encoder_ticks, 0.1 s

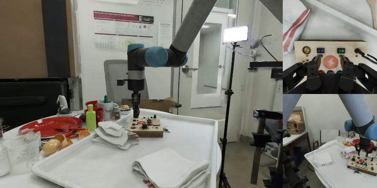R joints -209 -50 106 -145 -90 -52, 586 -174 82, 1 -1 -100, 39 -92 1, 43. Camera 270 493 296, 39 -90 -17, -92 -40 0
-331,1474,3249,393,1021,1457,43

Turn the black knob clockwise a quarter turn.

-327,1444,3318,353,1021,1355,42
